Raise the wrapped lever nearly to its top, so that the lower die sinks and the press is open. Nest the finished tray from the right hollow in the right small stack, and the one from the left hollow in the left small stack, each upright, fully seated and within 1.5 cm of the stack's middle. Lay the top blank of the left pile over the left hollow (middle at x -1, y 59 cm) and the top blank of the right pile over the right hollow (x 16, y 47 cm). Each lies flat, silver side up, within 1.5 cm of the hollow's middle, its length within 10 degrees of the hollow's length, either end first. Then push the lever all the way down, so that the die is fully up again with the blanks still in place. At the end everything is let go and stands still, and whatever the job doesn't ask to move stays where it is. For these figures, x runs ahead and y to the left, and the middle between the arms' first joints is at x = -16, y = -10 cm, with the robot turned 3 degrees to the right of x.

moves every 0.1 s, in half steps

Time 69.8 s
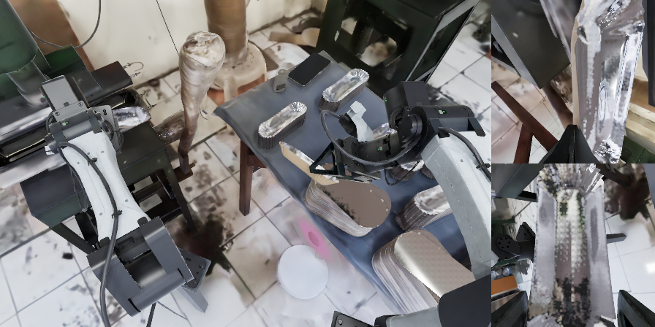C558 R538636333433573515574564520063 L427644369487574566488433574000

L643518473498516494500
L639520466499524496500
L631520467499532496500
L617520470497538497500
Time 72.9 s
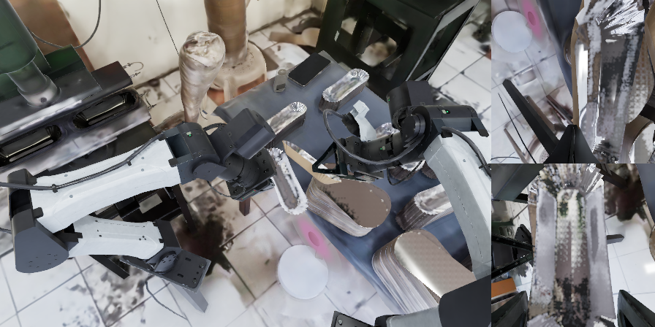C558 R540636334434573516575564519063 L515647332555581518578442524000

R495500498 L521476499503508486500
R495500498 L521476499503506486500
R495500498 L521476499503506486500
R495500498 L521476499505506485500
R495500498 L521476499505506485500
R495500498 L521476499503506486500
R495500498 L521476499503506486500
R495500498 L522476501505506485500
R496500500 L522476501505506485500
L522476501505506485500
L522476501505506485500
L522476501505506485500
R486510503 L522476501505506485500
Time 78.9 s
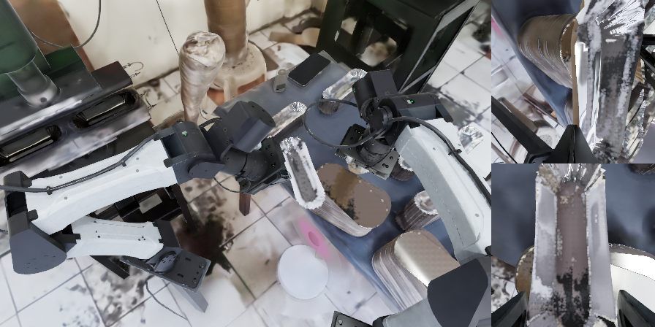C558 R565646345515594529583503445063 L523638332570569516568428513000

R615462524540578441490 L461546499487486524500
R622472525544576441490 L461548497487488524500
R632484524547576442490 L463546497487488524500
R634520523540562451490 L463546497487488524500
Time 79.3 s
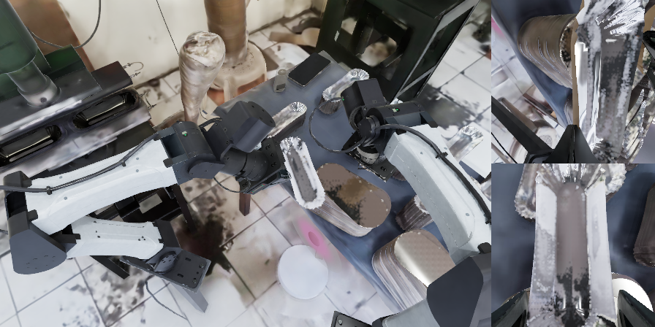C558 R574648347541585533567496425063 L523638332570569517568428513000

R631542526534550460490 L463546497487488524500
R626554528531536467490 L463546497487488524500
R620558530528528473490 L463546497487488524500
R594524529525522476490 L464544496489488523500
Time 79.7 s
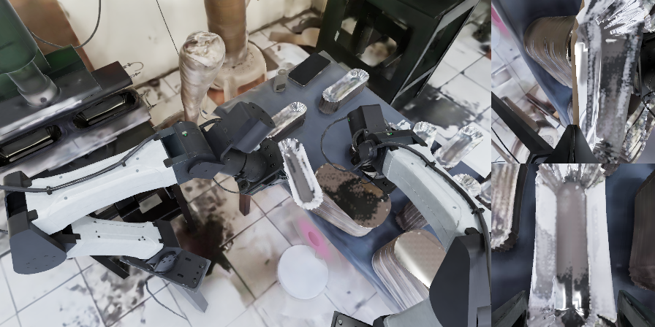C558 R584661347550581531558495419063 L522639332568571517569429515000

R572490529523518476490 L471538496490492519500
R557470526520516478490 L477530496493494515500
R556474513513518478490 L481526494494498513500
R557476504509518478490 L483524495495498510500
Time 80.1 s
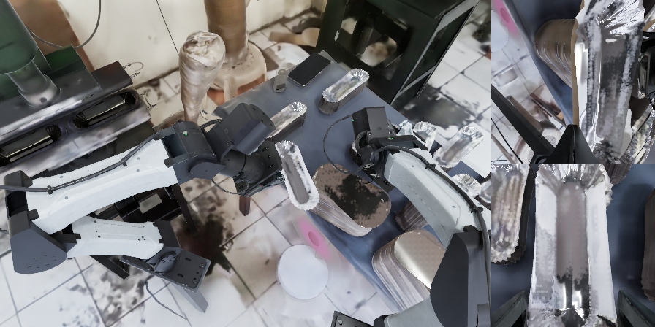C558 R586663351550579536558501418063 L520641332565574517571432518000

R556478503509518478490 L483524495495498510500
R556478501509518478490 L483522495495498510500
R556478501507518478490 L483524495495498510500
R557480498507518478490 L485524495495498510500
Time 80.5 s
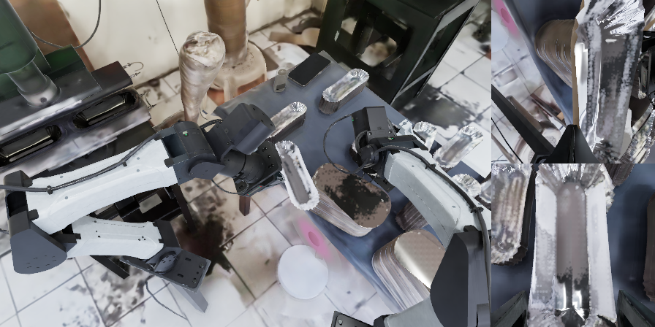C558 R586663351550579537558501419063 L520641332565574518571433518000

R557480498507520478490 L485522495495498510500
R557480498507520478490 L485522495495498510500
R557480498507520478490 L485522495495498510500
R557480498507520478490 L485522493495498510500
R557480498507520478490 L485522495495500510500
R557480498507520478490 L487520494495500508500
R552482498506518481490 L488520496496500508500
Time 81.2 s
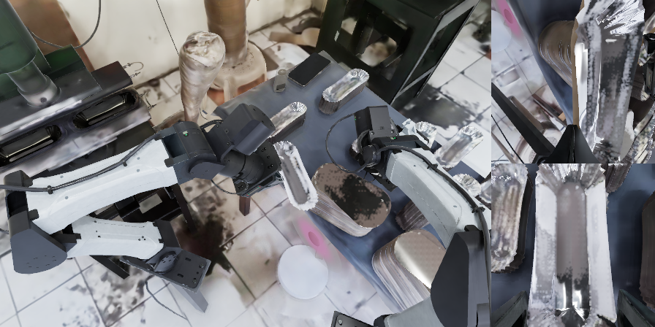C558 R589662351553577536556501417063 L520642332564575518572433519000

R540484498505514483490 L489518493496500508500
R527488498503510486490 L489518493496500508500
R521490499501508487490 L489518493496500508500
R518492498502508489490 L490518495496500506500
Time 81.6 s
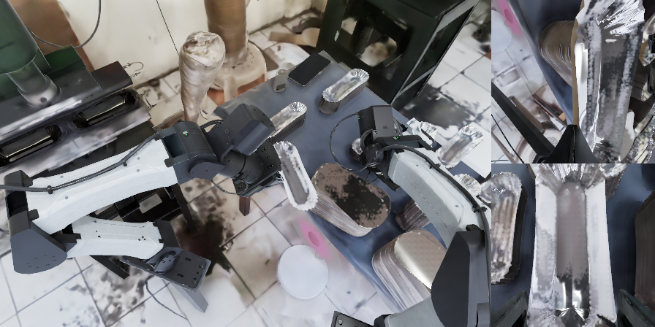C558 R591661351555575536554500416063 L520642332564575518572434519000

R518492498500508489490 L490518495496500506500
R518494498500506489490 L490516495496500506500
R518494498500506489490 L492512495
R518494498500506489490 L492510496
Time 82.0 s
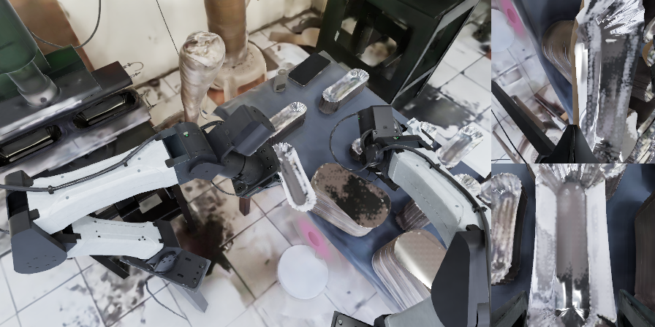C558 R591661351555575536554500416063 L519643332563576517573435520000

R518494498500506489490 L494510496
R518494496500508489490 L494510496
R516496496501506491490 L494510496
R514496497499506492490 L494510496
